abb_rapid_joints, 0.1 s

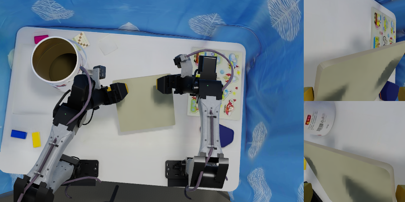R joints -3 86 69 -57 -46 -5, 314 -129 184, 23 71 -67, 24 -71 -67, 75. L joints -20 70 51 -27 28 -41, 287 44 185, 42 -65 -63, -2 -70 71, 75. Camera 81 -79 1364, 14 0 -99, 1 -100 0
T_ROB_R: MoveAbsJ [-3.4,86.4,69.4,-57.3,-45.5,-4.8], vmax, fine, tool0;
T_ROB_R: g_MoveTo 75.4;
T_ROB_L: MoveAbsJ [-19.6,69.6,50.7,-27.1,28.3,-40.9], vmax, fine, tool0;
T_ROB_L: g_MoveTo 75.1;

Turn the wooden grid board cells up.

T_ROB_R: MoveAbsJ [-0.6,75.0,63.1,-48.9,-56.9,-0.3], vmax, fine, tool0;
T_ROB_R: g_MoveTo 74.9;
T_ROB_L: MoveAbsJ [-21.0,62.6,52.1,-23.8,32.6,-33.2], vmax, fine, tool0;
T_ROB_L: g_MoveTo 75.2;
